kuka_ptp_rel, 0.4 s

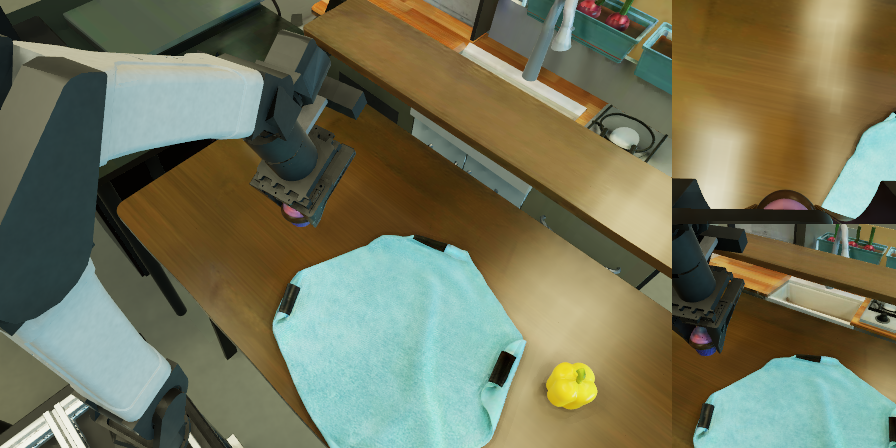R joints 22 92 55 -31 5 8, 291 109 67, 38 6 -93, 23 -97 3, 47. Camera 68 -212 619, 37 41 -83, 74 -67 0

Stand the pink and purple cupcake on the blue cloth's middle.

PTP_REL {A1 -10.83, A2 -3.46, A3 -3.41, A4 0.34, A5 -2.37, A6 -4.99}
GRIP(1.6)
